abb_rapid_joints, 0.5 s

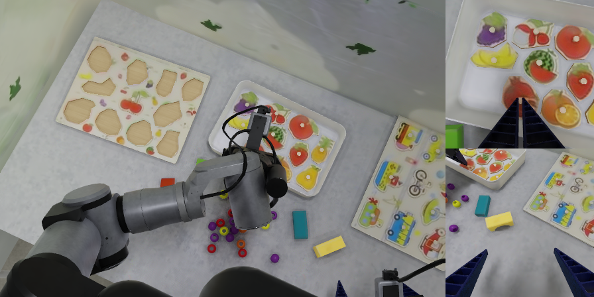R joints 18 -73 31 -137 -2 30 -45, 255 -217 82, 61 36 -71, 51 -86 0, 103. L joints -33 18 -44 -95 4 86 25, 417 89 22, 49 9 -87, 18 -98 0, 7. Camera 124 33 1119, 24 11 -96, 41 -91 0
T_ROB_R: MoveAbsJ [18.2,-72.8,31.3,-137.5,-2.1,30.4,-45.3], vmax, fine, tool0;
T_ROB_R: g_MoveTo 103.2;
T_ROB_L: MoveAbsJ [-33.2,18.4,-43.6,-95.0,3.6,85.6,25.3], vmax, fine, tool0;
T_ROB_L: g_MoveTo 7.2;

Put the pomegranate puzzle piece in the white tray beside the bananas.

T_ROB_R: g_MoveTo 103.4;
T_ROB_L: MoveAbsJ [-34.3,19.1,-45.2,-94.2,4.6,85.2,23.0], vmax, fine, tool0;
T_ROB_L: g_MoveTo 18.6;
